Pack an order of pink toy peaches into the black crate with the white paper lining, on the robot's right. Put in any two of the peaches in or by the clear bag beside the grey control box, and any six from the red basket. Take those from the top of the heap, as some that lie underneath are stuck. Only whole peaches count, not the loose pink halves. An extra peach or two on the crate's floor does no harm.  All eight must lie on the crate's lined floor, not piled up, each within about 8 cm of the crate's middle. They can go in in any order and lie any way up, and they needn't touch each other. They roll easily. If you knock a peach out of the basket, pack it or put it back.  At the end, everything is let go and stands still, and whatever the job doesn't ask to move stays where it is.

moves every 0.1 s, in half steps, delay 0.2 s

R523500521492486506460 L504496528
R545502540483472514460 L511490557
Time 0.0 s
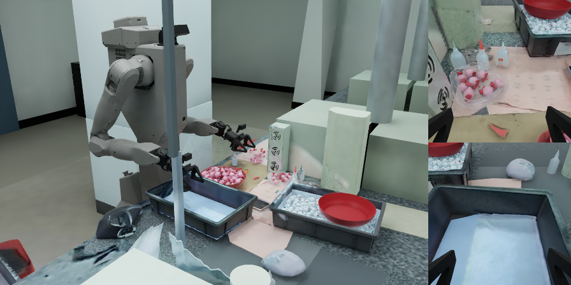C520 R485684623576538447443499418089e356671715 L552681728577536447444499417089e418670814

R568500556474458519473 L514490579
R571498549472456519493 L512488580
R548496529480470513500 L506492546
R549498530481468515500 L508492548
R562502547474460519500 L509488561
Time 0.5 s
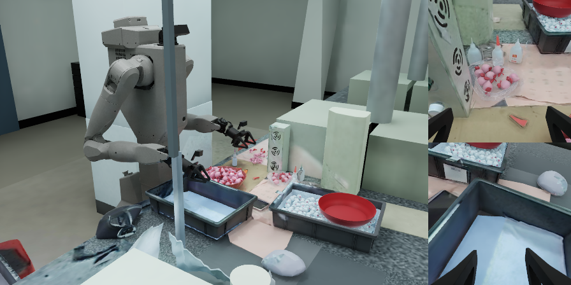C520 R498684635584540463468480407046e354672700 L555681742577537448444499417089e417667821

R581502569469448523500 L516484585
R580490545466452520500 L514490587
R581490543466452520500 L510492570
R584496555465450523500e585488360 L509490561
R591498562463446524500e607482360 L508492548
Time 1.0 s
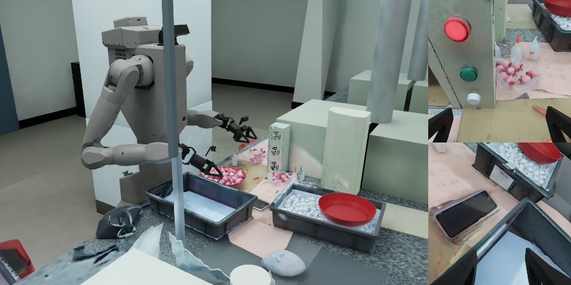C520 R514684650586548484506458409046e360672675 L558679759577537448444499417089e415663829

R599496566460440526500e630476359 L505494537
R608496573455434530500e655468357 L504494524e494500494
R617498579450428533500e682460358 L504494517e492504488
R625498588445422536500e709448362 L505496516
R635500595440416540500e736438371 L502498511
